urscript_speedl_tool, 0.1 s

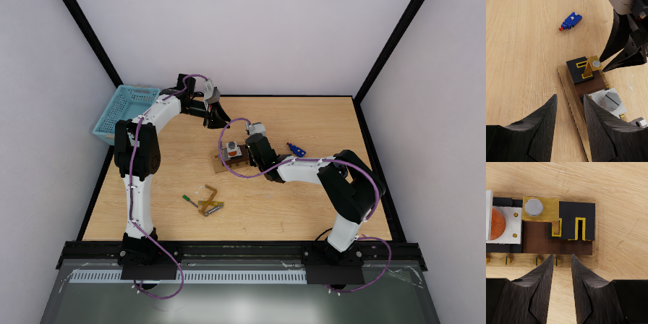R 48 781 492, -20 57 80, 96 -4 28, 19. L -56 682 573, 97 25 -6, -6 -3 -100, 29. Camera 849, 0 86 50, 100 0 0

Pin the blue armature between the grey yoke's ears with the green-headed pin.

speedl(in_tool([0.023, -0.009, -0.015, 0.05, 0.07, 0.01]), a=5) # right
rq_move(199) # right
speedl(in_tool([0.000, 0.000, 0.000, 0.00, 0.00, 0.00]), a=5) # left
rq_move(168) # left
